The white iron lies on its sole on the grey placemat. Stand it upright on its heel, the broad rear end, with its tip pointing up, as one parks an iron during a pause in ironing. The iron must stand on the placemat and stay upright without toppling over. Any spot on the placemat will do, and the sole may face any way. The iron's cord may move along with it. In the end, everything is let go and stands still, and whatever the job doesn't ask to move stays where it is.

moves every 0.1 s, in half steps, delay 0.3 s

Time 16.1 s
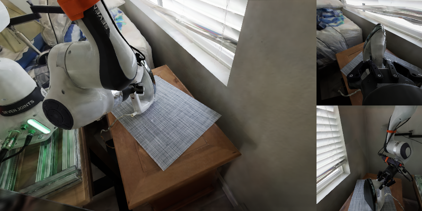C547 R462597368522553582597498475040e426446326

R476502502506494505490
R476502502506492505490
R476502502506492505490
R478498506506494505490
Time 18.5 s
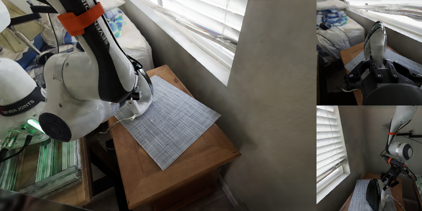C547 R457599365518552583598501479039e428448324

R504498496
R504498496
R503498497499502499527
R500500500499502499527
R498494487499502499540
R498486476499502499540
R494466454499502499533
R493446434500502497524
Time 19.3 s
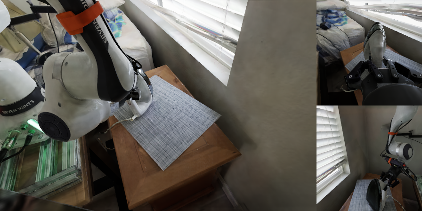C547 R457598365518552583598502479054e427447324

R495416432500504497515
R496390439501506496506
R500384462503506494500
R502388480503504494500
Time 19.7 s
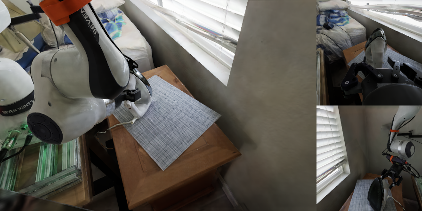C547 R455592357515554583598503480087e417442325

R503420491503504494500
R503450497504504496500
R501474499504504496500
R501488499506502497500
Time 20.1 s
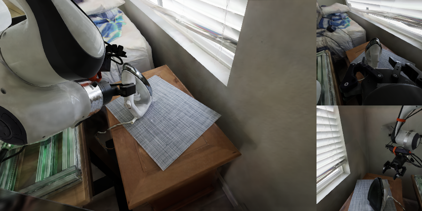C547 R455580354516555582598502479087e404436327

R504494496506502497500
R505496494506502497500
R507498493506502497500
R505500494
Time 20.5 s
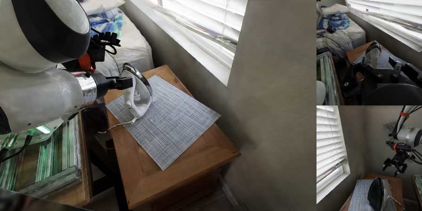C547 R454577354517555582598501479087e397434329

R504502496
R504504498
R504506498
R504506498
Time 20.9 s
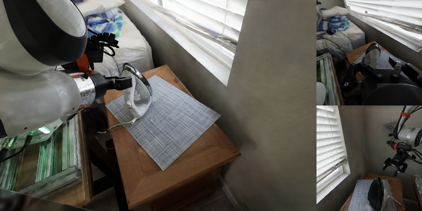C547 R454576354519553583597501477087e397435328

R503504500
hold
hold
hold
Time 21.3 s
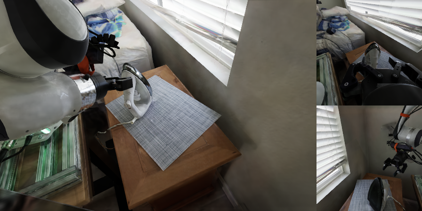C547 R455576353519552583598500478087e398435328

hold
hold
hold
hold
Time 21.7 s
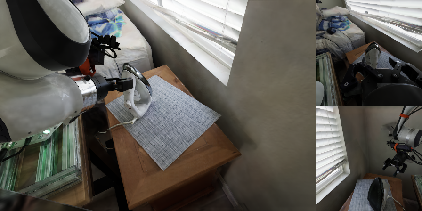C547 R455577353518552583598501478087e399435328

hold
hold
hold
hold
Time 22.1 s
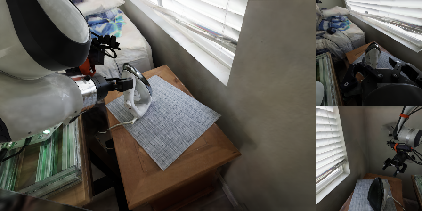C547 R455577353518552583598501478087e399435328

hold
hold
hold
hold
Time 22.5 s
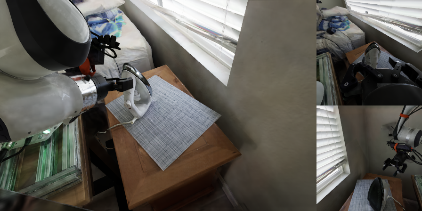C547 R455577353518552583598501478087e399435328

done
